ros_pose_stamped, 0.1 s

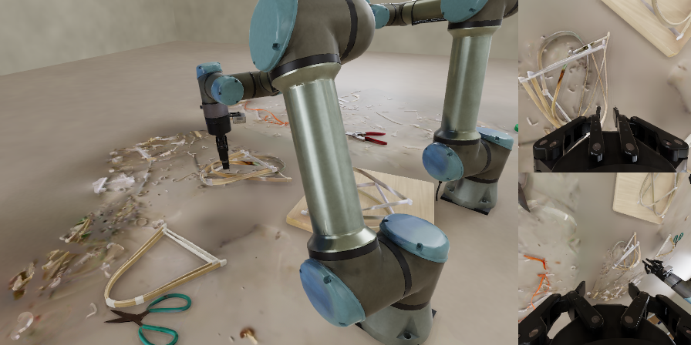R 637 -282 313, 29 50 -82, -35 85 39, 87. L 636 189 93, -10 -6 -99, -77 64 4, 28. Camera -107 822 594, 60 -64 -48, -73 -68 0
right_pose: {position: {x: 0.6375, y: -0.2822, z: 0.3131}, orientation: {x: -0.137, y: 0.943, z: 0.235, w: 0.191}}
right_gripper: {position: 0.0873}
left_pose: {position: {x: 0.6356, y: 0.1886, z: 0.0934}, orientation: {x: 0.426, y: -0.903, z: 0.004, w: 0.056}}
left_gripper: {position: 0.0280}

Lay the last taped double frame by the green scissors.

right_pose: {position: {x: 0.6374, y: -0.2822, z: 0.3131}, orientation: {x: -0.137, y: 0.943, z: 0.235, w: 0.190}}
left_pose: {position: {x: 0.6358, y: 0.1882, z: 0.0885}, orientation: {x: 0.426, y: -0.903, z: 0.005, w: 0.056}}
left_gripper: {position: 0.0278}
